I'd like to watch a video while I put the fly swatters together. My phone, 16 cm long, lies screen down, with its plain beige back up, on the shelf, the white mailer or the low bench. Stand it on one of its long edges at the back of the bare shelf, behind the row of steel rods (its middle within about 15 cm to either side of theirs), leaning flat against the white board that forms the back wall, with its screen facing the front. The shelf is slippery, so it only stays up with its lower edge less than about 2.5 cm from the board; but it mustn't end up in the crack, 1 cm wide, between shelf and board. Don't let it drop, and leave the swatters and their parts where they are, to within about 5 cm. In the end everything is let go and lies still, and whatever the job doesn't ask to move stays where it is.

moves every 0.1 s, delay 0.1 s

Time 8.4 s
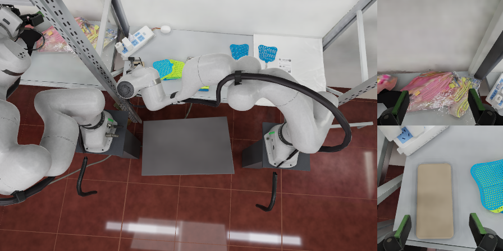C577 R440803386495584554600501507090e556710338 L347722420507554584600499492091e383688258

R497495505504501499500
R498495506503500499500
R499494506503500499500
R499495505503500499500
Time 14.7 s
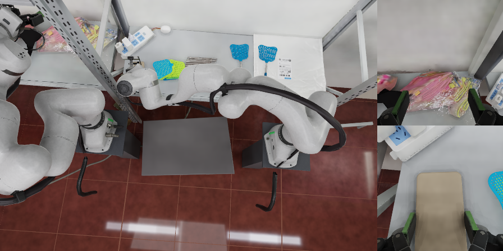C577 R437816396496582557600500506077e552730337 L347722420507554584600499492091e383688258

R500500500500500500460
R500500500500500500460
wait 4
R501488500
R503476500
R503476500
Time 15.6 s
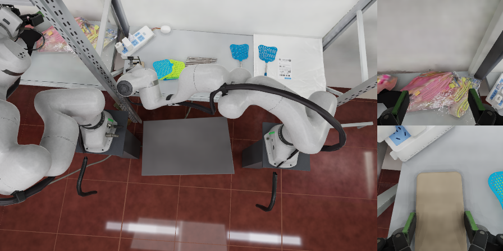C577 R437816396496582557600500506077e552729337 L347722420507554584600499492091e383688258

R503478500
R504484499
R505490498
R505493498
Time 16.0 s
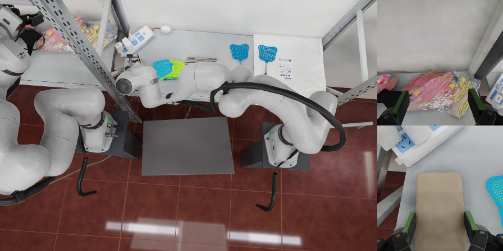C577 R436812397495582557600501506077e552727337 L347722420507554584600499492091e383688258

R505493498
R504491498
R504491498
R503490498
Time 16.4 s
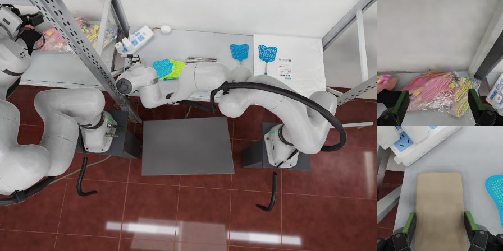C577 R437813397496582557600501506077e552727337 L347722420507554584600499492091e383688258

R503490498
R503490498
R503490498
R503490498
R503491499
R504494499
R504497499
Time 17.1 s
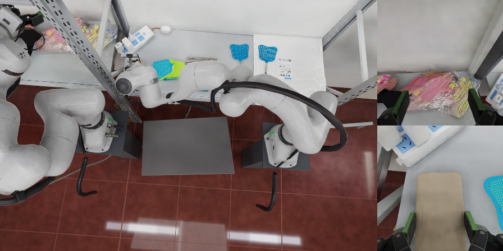C577 R437811396496582557600501507077e553725337 L347722420507554584600499492091e383688258

R503500499
R502501499
hold
hold
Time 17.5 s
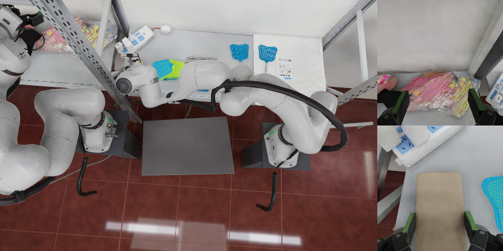C577 R437810396496582557600500507077e553722338 L347722420507554584600499492091e383688258

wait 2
R508494496500496500490
R514488493500490500490
R523482488500483500490
R531478486501478500490
R538481482501474499490
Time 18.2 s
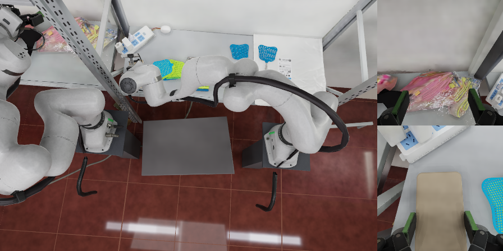C577 R438808394490582556599501517077e556714340 L347722420507554584600499492091e383688258

R542486478501472498490
R542492476501471498490
R539495475501471498490
R536496475501471499490
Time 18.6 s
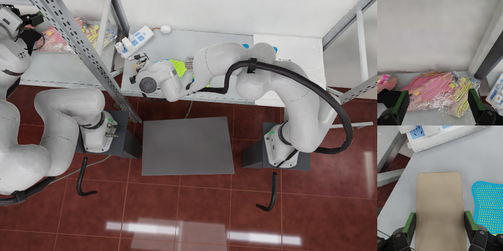C577 R447805390476582552591501541076e565697345 L347722420507554584600499492091e383688258

R532496476501470499490
R530495478501470500490
R527494480502470500490
R526494482502471500490
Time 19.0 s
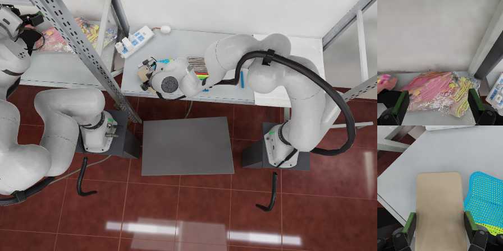C577 R457806383463583542576501565076e573687347 L347722420507554584600499492091e383688258

R524494482502471500490
R522493482502471500490
R521493482502471501490
R520494483502472501490
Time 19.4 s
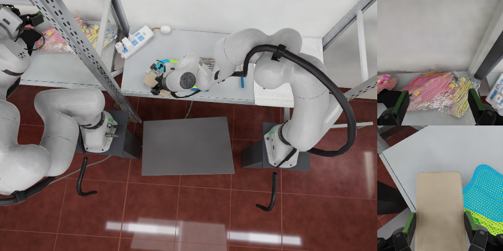C577 R467806377452583528552501585076e578682349 L347722420507554584600499492091e383688258

R518495484502473501490
R516497486502475501490
R514499487502477501490
R512501489502480501490
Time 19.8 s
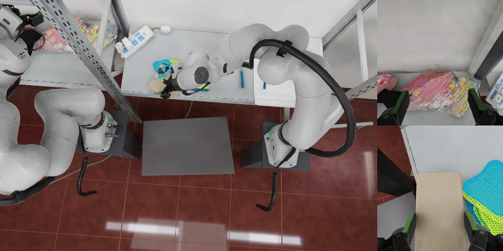C577 R475807372447583516530500595076e582681352 L347722420507554584600499492091e383688258

R509503489501482502490
R505507491500485502490
R501510493499489502490
R497511496499491502490
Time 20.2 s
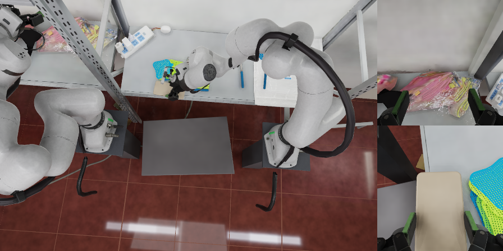C577 R480808370445583510517499599077e586681355 L347722420507554584600499492091e383688258

R494510496499493503490
R491506498499494503490
R491505500500495503490
R491505502501495503490
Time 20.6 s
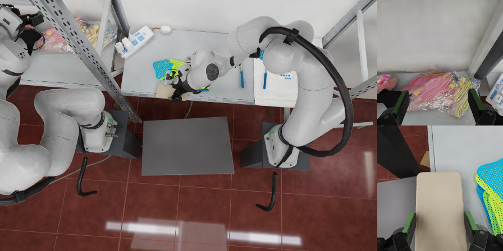C577 R483812368445583506512501599077e588684360 L347722420507554584600499492091e383688258

R491505501501495503490
R491506502501495503490
R490505504501497502490
R488503505502497502490
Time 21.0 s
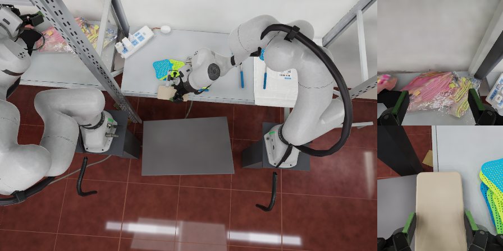C577 R484813367445583504509501600077e589685362 L347722420507554584600499492091e383688258

R487501505502498503490
R486499505502498503490
R486499505502498503490
R487500506502499502490
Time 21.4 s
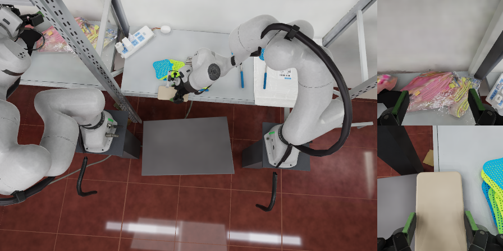C577 R484814367445583503508501600077e589686363 L347722420507554584600499492091e383688258

R487500506502499502490
R487500506502499502490
R487500506502499502490
R487500506502499502490
R487500506502499502490
R487499505501498502490
R488500503
R491500501
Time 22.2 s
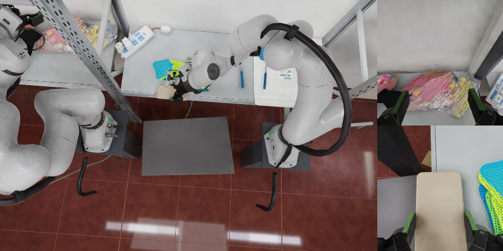C577 R482814369444583504507500600077e589687363 L347722420507554584600499492091e383688258

R494501499
R496500498
R497500498
R497499498
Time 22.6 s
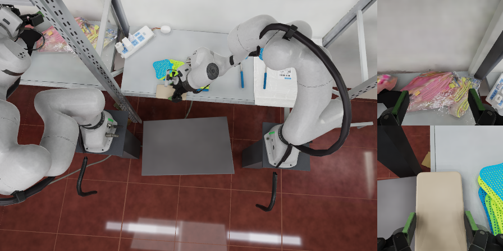C577 R481814369443582504507500600077e589688364 L347722420507554584600499492091e383688258

R497499498
R497499498
R497499498
R497499498
R497499498
R497499498
R498500499
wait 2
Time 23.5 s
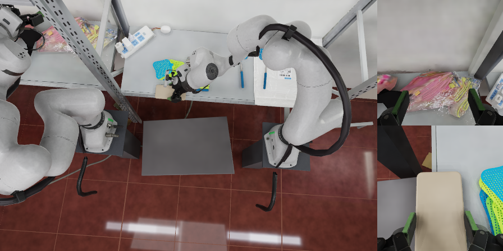C577 R480814368443582504507500600077e588688364 L347722420507554584600499492091e383688258

hold
hold
hold
hold
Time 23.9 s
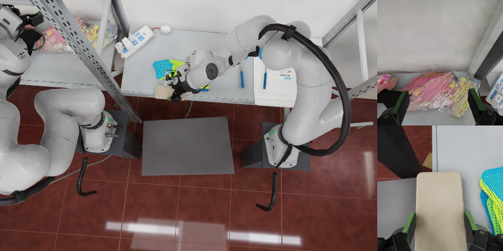C577 R480814368443582503506500600077e588688364 L347722420507554584600499492091e383688258

R502500501
R502500501
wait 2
R501502501
R501505501
R500507502
R499508502
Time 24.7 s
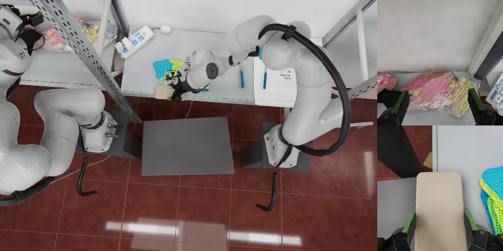C577 R481814368443582503506501600077e588689364 L347722420507554584600499492091e383688258

R499507503
R499505503
R500503503501501501514
R500501503501501501514
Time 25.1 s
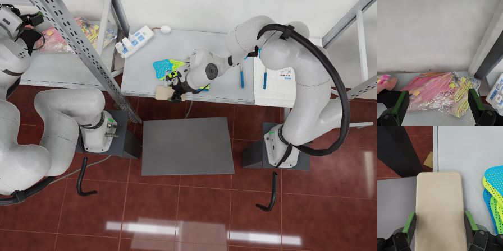C577 R481816368443582502505501600077e588690365 L347722420507554584600499492091e383688258

R499500503501502501514
R499500503501502500508
R499501502
R500502501
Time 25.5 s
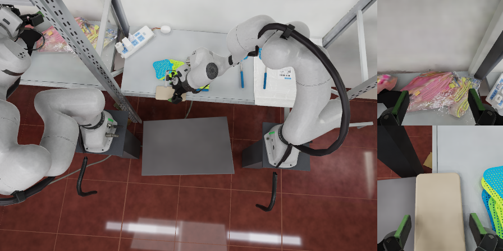C577 R481816369443582502505501600091e588690365 L347722420507554584600499492091e383688258

R500502501
R500502500
R500502500
R500502500
R500502500
R500495499505502497500
R500488497509502494500
R501487494516503490500
R503484491521503488500
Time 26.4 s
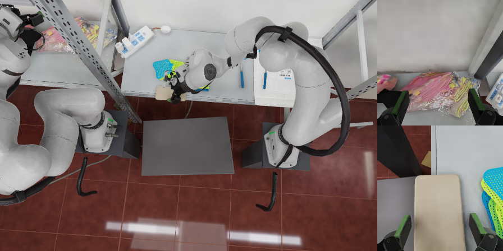C577 R479816369445583505506498600091e585688361 L347722420507554584600499492091e383688258

R506483489525503487500
R510485489526504487500
R517491492526505487500
R520496495525505486500
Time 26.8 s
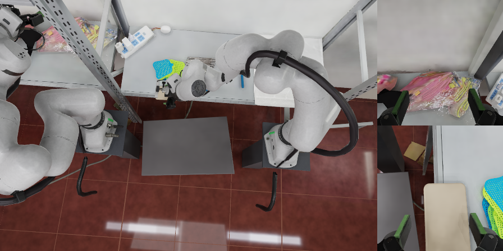C577 R476813364457585529508471595091e576679341 L347722420507554584600499492091e383688258

R521499497524505487500
R518500497524506487500
R516501496524506488493
R513501495525506489493
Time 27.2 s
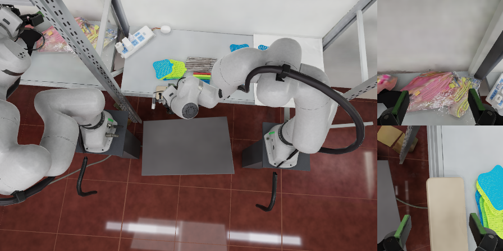C577 R479813362469580552508447585088e574676330 L347722420507554584600499492091e383688258

R511502493525506490491
R509505493524506490500
R507507494524507490493
R503509495524507491500
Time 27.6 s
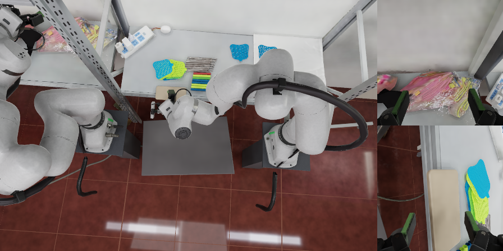C577 R481812360479567571507429570079e569678323 L347722420507554584600499492091e383688258

R501510496524508492493
R499511497524508492500
R499511499524508493493
R498511500525508494500
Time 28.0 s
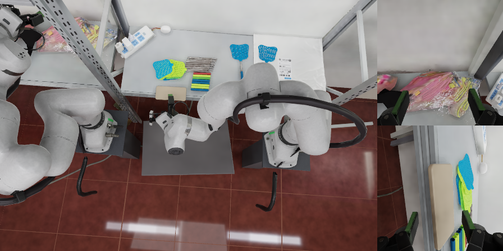C577 R483812358490546588505412547071e561688314 L347722420507554584600499492091e383688258

R498511502524508495493
R497510503523508496500
R497510503522507497494
R497509504520507497500
